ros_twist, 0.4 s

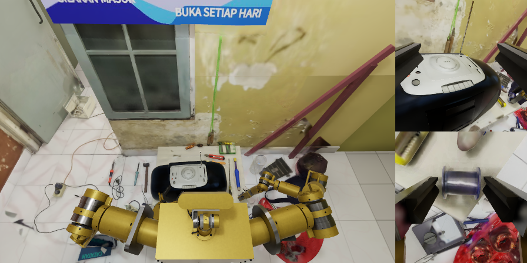R 312 -326 204, 18 11 -98, 56 -83 0, 58. L 268 143 497, 86 -50 -13, -45 -85 28, 87. Camera -183 32 1787, 56 -1 -83, -1 -100 1

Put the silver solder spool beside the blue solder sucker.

right_twist: {linear: {x: -0.014, y: 0.006, z: 0.053}, angular: {x: 0.00, y: -0.01, z: 0.00}}
right_gripper: {position: 0.067}
left_twist: {linear: {x: 0.000, y: 0.000, z: 0.000}, angular: {x: 0.00, y: 0.00, z: 0.00}}
left_gripper: {position: 0.088}
